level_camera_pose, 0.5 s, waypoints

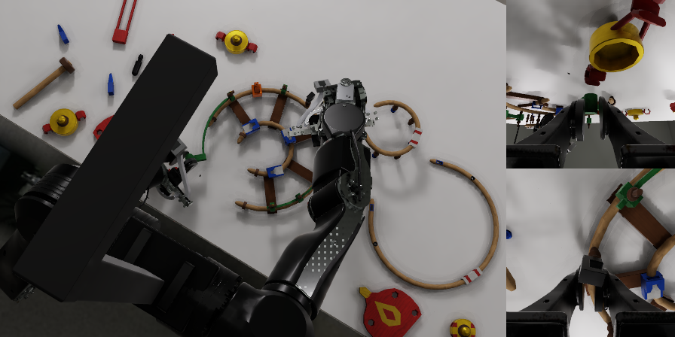R 150 1171 311, 0 100 -1, -99 0 -14, 10. L -130 1145 263, 54 72 44, -63 0 77, 16. Camera 1193, 0 98 21, 100 0 0
R537793328500600499401500486010 L468786316554572544437500577016

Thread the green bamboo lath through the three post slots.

R538794327501600500401501488000 L467787317556572541440501580000
